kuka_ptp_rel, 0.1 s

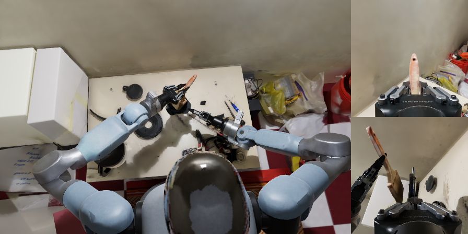R joints -14 38 -70 87 130 7 -36, 465 -45 171, 55 82 -14, 14 -26 -96, 3. L joints 14 -45 42 -98 -57 10 2, 546 -38 259, 55 -75 -36, -80 -60 3, 20. Camera 23 41 1329, 33 -1 -94, -8 -100 -2

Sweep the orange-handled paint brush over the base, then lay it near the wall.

R: GRIP(0.0)
L: PTP_REL {A1 0.80, A2 0.58, A3 0.27, A4 0.16, A5 0.48, A6 -1.38, A7 0.45}
L: GRIP(0.0)
